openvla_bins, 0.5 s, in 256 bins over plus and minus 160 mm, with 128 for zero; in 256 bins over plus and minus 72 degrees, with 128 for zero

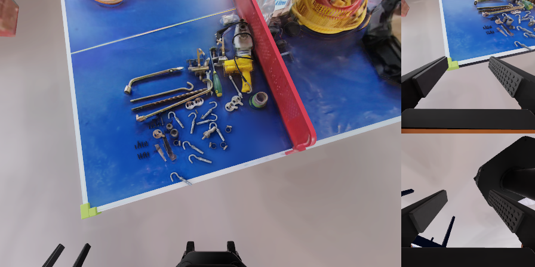R 243 555 431, 5 22 97, -54 83 -16, 72. L -364 325 463, 2 -53 85, 100 -6 -7, 72. Base. Camera 651, -5 -23 -97

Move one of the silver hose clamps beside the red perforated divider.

128 128 128 128 128 128 253 128 128 128 128 128 128 253 148 130 129
